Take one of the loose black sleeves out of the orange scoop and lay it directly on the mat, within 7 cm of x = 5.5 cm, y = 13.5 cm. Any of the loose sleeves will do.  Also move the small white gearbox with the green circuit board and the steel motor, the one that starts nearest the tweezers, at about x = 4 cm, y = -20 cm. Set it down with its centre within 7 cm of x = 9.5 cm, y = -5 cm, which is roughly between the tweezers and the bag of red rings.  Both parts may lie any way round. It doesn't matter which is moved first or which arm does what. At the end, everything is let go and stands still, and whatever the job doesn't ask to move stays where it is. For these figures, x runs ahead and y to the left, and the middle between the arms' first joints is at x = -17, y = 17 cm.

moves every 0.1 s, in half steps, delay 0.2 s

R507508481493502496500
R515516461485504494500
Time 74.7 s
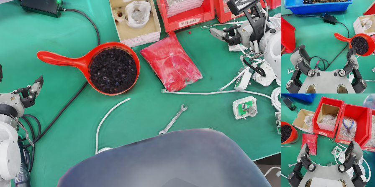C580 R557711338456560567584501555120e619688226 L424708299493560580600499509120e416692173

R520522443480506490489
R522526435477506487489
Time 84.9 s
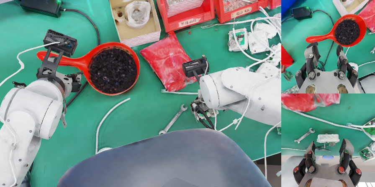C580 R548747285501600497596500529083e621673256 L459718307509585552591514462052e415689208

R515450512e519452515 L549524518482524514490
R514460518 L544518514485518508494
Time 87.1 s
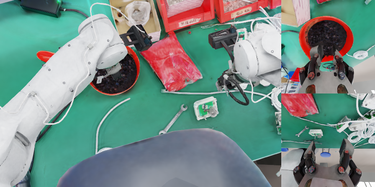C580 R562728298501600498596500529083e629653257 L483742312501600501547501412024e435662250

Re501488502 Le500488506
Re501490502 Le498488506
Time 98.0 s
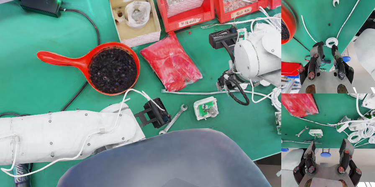C580 R562728298500600498596500529083e630651257 L492731261499600500546500411024e418642249

hold
hold
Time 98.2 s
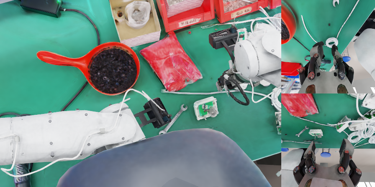C580 R562728298500600498596500529083e630651257 L492731261499600500546500411024e418642249

done
